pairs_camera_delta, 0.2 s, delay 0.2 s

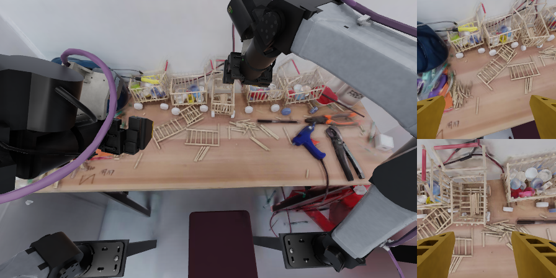R 94 -165 492, -7 2 100, 100 7 6, 61. L -180 -39 365, 13 -31 94, 97 21 -7, 93. Camera 540, 3 -47 -88

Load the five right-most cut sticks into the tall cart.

R: position x=+41 y=+35 z=-37 rotation rx=-1.6 ry=+2.6 rz=-0.5 grip=+18 | L: position x=+0 y=+0 z=+0 rotation rx=+0.1 ry=+0.0 rz=-0.1 grip=+1
